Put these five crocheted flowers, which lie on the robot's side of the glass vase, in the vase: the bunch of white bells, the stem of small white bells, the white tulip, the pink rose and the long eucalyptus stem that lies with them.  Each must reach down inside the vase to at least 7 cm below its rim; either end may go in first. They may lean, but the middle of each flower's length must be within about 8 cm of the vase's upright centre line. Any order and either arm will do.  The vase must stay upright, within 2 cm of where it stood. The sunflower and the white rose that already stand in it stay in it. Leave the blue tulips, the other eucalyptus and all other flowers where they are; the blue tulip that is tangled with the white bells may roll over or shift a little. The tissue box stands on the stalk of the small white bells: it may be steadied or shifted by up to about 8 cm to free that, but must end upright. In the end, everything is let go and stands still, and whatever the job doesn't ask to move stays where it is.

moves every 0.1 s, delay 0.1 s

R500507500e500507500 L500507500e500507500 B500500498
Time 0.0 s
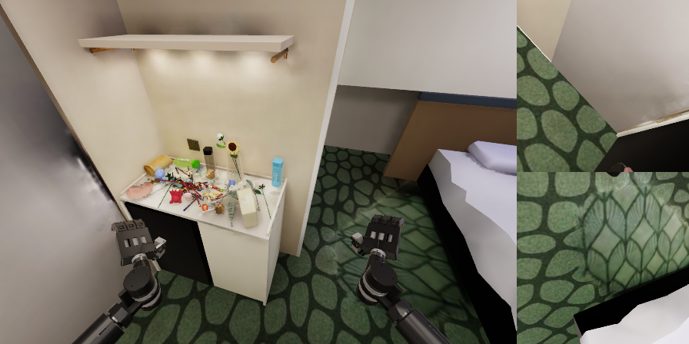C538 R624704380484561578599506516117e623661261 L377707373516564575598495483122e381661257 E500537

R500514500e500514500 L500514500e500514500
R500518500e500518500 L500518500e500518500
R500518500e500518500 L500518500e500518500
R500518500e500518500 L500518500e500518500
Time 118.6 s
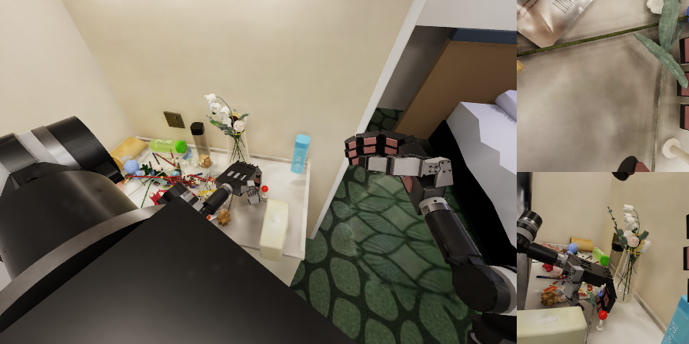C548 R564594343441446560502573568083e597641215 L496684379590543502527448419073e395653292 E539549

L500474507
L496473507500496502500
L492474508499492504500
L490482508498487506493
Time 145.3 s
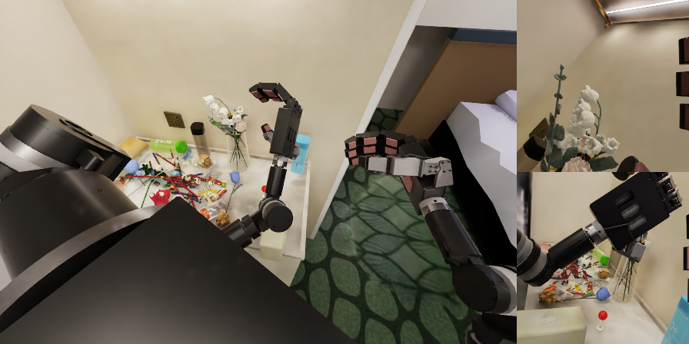C548 R564594343441446560502573568083e597641215 L508603399510529595538587469073e451648296 E539549

L515497489
L507499495
L502499499
hold
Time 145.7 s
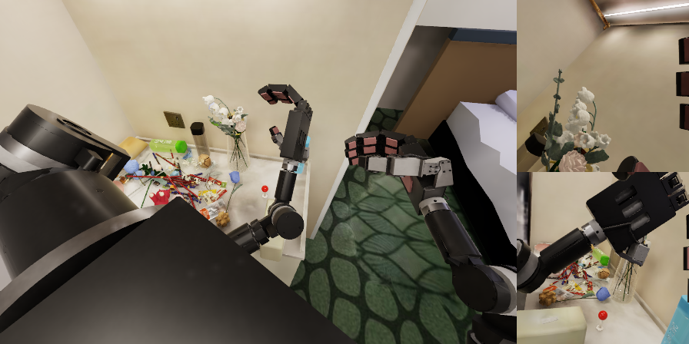C548 R564594343441446560502573568083e597641215 L512602397510529595538587469073e454647295 E539549

hold
hold
hold
hold
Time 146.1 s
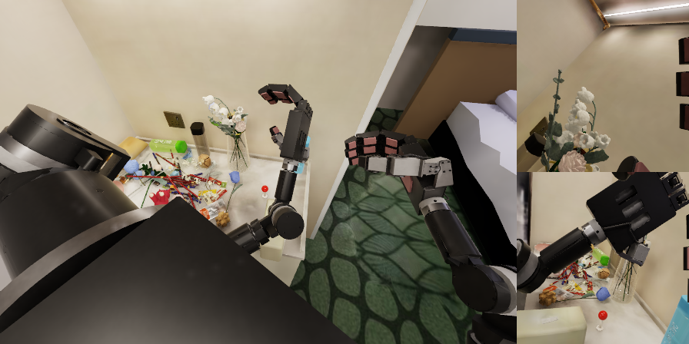C548 R564594343441446560502573568083e597641215 L512602397510529595538587469073e454647295 E539549

hold
hold
hold
hold
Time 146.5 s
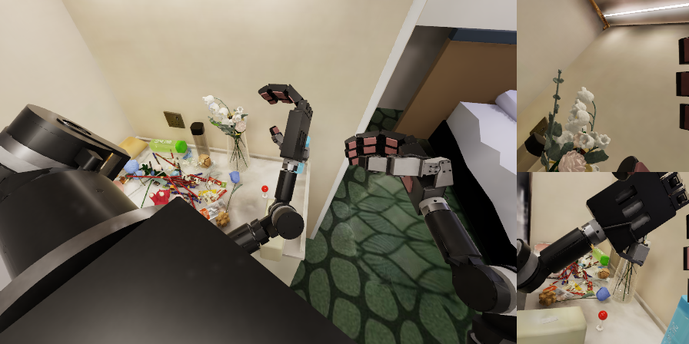C548 R564594343441446560502573568083e597641215 L512602397510529595538587469073e454647295 E539549

hold
hold
hold
hold
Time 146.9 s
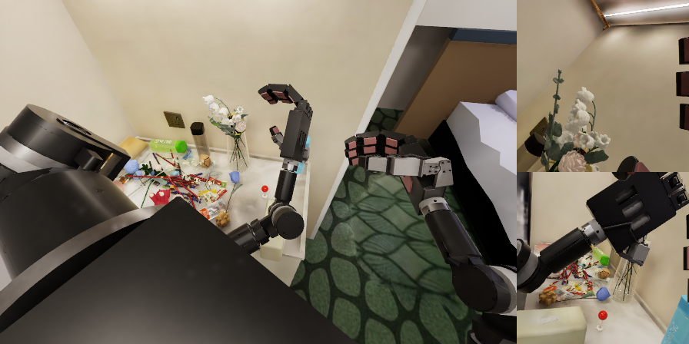C548 R564594343441446560502573568083e597641215 L512602397510529595538587469073e454647295 E539549

done
